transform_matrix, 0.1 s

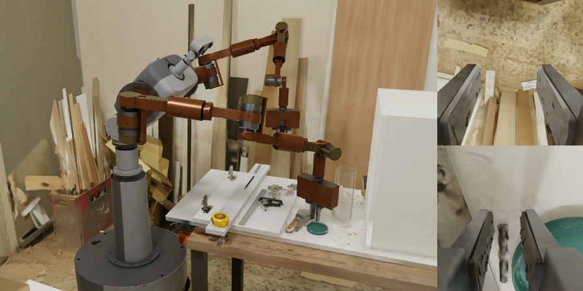R 880 -170 23, 0 0 -100, 86 -51 0, 13. L 660 313 142, 0 0 -100, -98 -20 0, 29. Base. Camera 998 -1764 877, -28 90 -34, 95 30 0
right matrix: 0.514 0.858 0.003 0.880 0.858 -0.514 -0.003 -0.170 -0.001 0.005 -1.000 0.023; gripper: 0.013
left matrix: 0.202 -0.979 -0.005 0.660 -0.979 -0.202 -0.002 0.313 0.001 0.005 -1.000 0.142; gripper: 0.029
base: 0.000 0.000 0.000

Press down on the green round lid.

right matrix: 0.515 0.857 0.001 0.877 0.857 -0.515 -0.002 -0.176 -0.001 0.002 -1.000 0.022
left matrix: 0.203 -0.979 -0.006 0.660 -0.979 -0.203 -0.002 0.314 0.000 0.006 -1.000 0.142; gripper: 0.028
